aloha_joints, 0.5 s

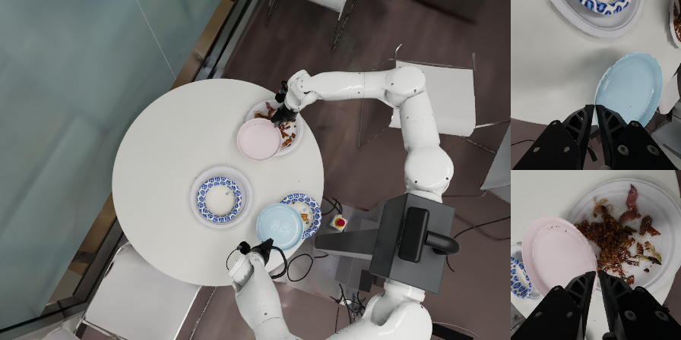R joints -24 -19 8 -83 160 38 -49, 455 -349 96, 22 27 -94, -58 -73 -35, 2. L joints -22 -52 58 -99 -139 39 1, 362 128 95, -11 -34 -93, -32 -88 36, 1. Camera 396 123 1346, 7 -21 -98, -95 -31 0
[-0.387, -0.905, 1.012, -1.721, -2.425, 0.685, 0.018, 0.02, -0.420, -0.325, 0.138, -1.451, 2.787, 0.668, -0.848, 0.03]

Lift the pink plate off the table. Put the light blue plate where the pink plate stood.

[-0.317, -1.094, 0.920, -1.604, -2.581, 0.670, 0.078, 0.00, -0.405, -0.365, 0.145, -1.361, 2.808, 0.690, -0.861, 0.00]
